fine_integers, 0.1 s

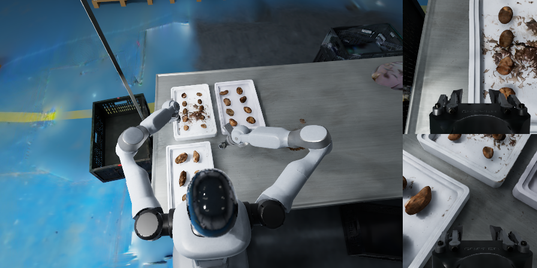R 493 -136 128, 31 22 -92, 55 -83 -2, 49. L 717 159 106, 34 3 -94, 4 -100 -2, 48. Camera -146 28 1374, 51 -3 -86, -9 -100 -2
49262,-13643,12849,-28383,-8459,-5547,4859,71652,15888,10600,-30690,-635,-5465,4804

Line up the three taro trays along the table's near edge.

50714,-15972,12549,-28188,-9560,-5379,4918,71671,15882,10629,-30685,-649,-5486,4932
